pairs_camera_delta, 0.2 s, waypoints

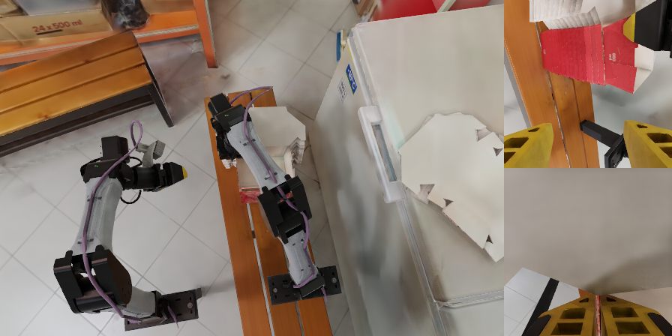R -50 -41 983, -2 30 96, 99 -10 5, 2. L -207 26 907, 72 0 69, 67 -27 -69, 50. Camera 1222, 0 -29 -96

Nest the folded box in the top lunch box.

R: position x=+4 y=+8 z=+24 rotation rx=+0.4 ry=+5.3 rz=-1.1 grip=-2 | L: position x=+0 y=+0 z=+0 rotation rx=-0.2 ry=-0.2 rz=+0.2 grip=+1
